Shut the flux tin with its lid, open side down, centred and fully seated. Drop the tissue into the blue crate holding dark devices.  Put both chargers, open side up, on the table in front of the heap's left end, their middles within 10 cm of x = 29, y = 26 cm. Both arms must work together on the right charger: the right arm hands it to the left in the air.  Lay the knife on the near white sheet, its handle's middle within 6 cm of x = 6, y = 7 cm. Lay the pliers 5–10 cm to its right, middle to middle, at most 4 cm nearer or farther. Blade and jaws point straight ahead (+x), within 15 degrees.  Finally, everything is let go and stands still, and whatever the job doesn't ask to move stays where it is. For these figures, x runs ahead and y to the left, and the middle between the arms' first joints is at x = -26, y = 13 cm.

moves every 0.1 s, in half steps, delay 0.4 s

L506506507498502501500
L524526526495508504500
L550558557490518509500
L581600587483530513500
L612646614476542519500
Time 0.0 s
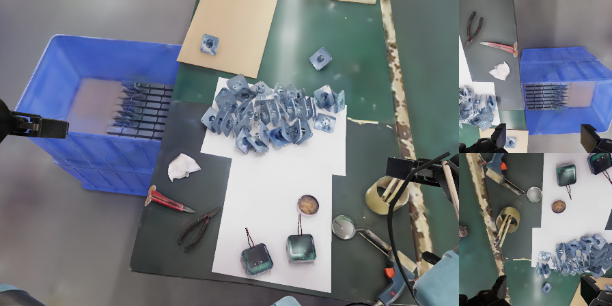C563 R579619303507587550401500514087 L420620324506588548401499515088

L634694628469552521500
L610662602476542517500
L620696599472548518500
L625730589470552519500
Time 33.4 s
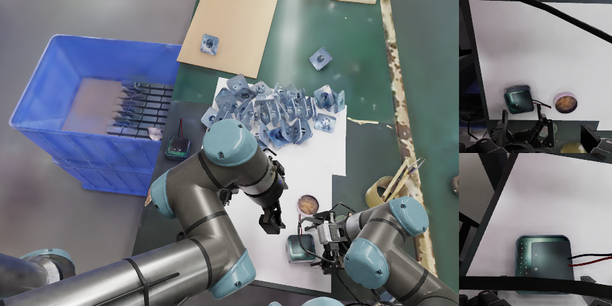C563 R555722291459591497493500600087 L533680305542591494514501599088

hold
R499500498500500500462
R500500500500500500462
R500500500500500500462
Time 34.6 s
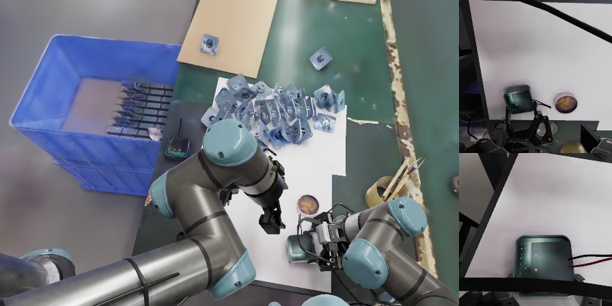C563 R554723290458591497493500600069 L533680305542591494514501599088

R450342571500536500490
R458376556500528500490
R452374549500524500490
R448370542500518500490
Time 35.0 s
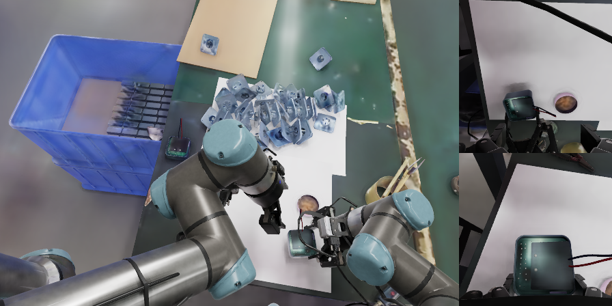C563 R553715292458591497495501600069 L533680305542591494514501599088

R449374533500514500490
R449380525502508499490
R463412515
R475442507
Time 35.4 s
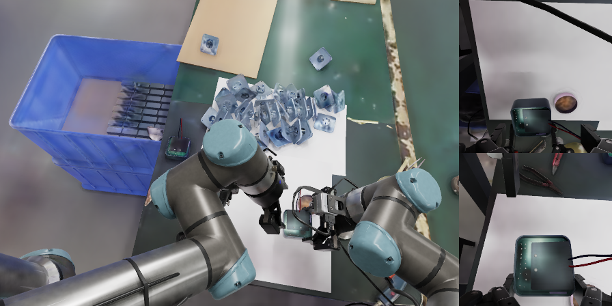C563 R547697300458591503509501600069 L533680305542591494514501599088

R487468504
R494482502
R496490501
R498494501
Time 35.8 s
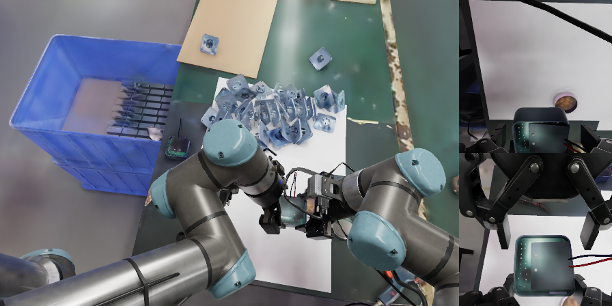C563 R542683304459591505513500599069 L533680305542591494514501599088

hold
hold
hold
hold
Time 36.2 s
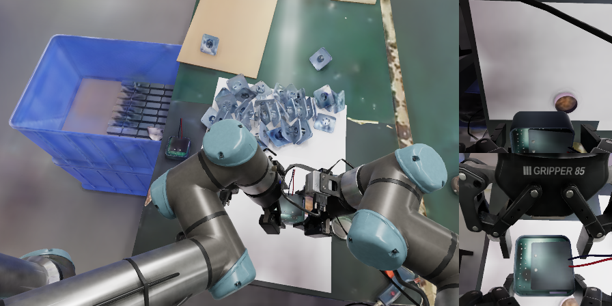C563 R540680304459591506514500599069 L533680305542591494514501599088

L500502500500500500460
L499502498500500500460
L499502498500500500460
hold
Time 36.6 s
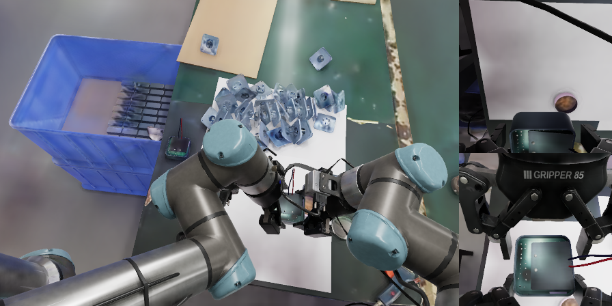C563 R540680304459591506514500599069 L533680305542591494514501599088

L502500499500500500460
L501498502500500500460
L501498502500500500460
L501498502500500500460
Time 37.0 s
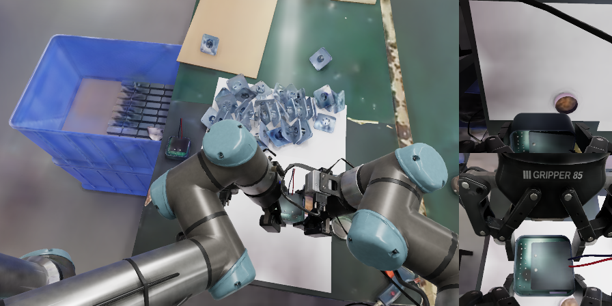C563 R540680304459591506514500599069 L533681305542591494514501599073

hold
hold
hold
R500500500498500501519
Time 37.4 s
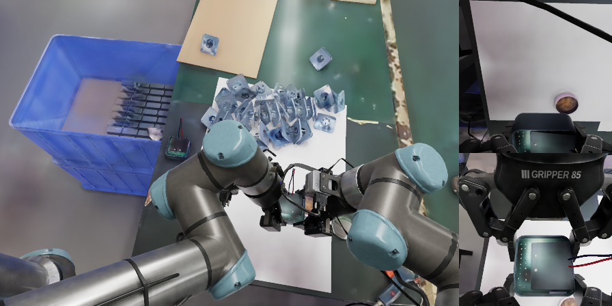C563 R540680304459591506514500599069 L533681305541591493514501599069

R500500500498500501519
R502498499498500501518
R502496499500500500518
R512476499500500500516
R523454500
R545426496
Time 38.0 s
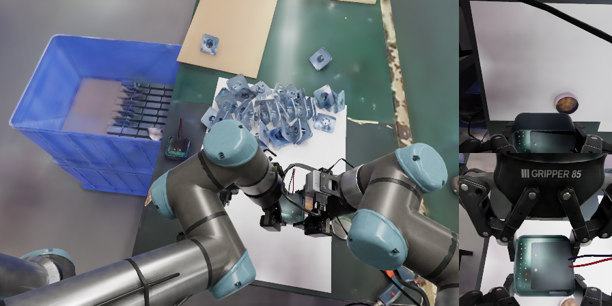C563 R540680304459591506514500599070 L533681305541591493514501599069

R562404493
R580390489
R594380488
R594386488
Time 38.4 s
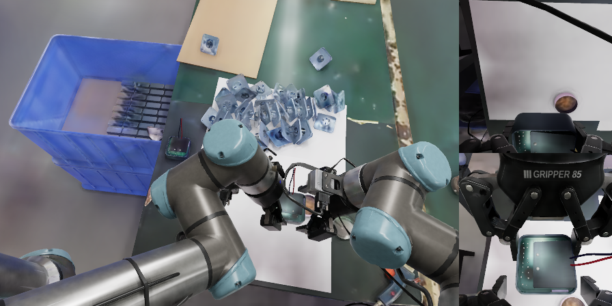C563 R541679304458591505514501599087 L533680305542591494514501599069

R590392487
R566420491
R544448494
R524470497
